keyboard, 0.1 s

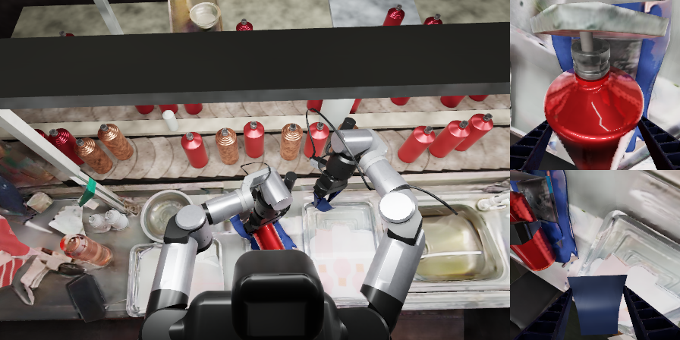R 211 1080 380, -26 92 -29, 83 37 42, 60. L 2 1168 314, -15 98 -14, 85 20 49, 97. Camera 1258, -2 91 42, 100 2 0

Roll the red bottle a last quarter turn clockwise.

R> a2 f1 s2 x41 L> a1 r4 l1
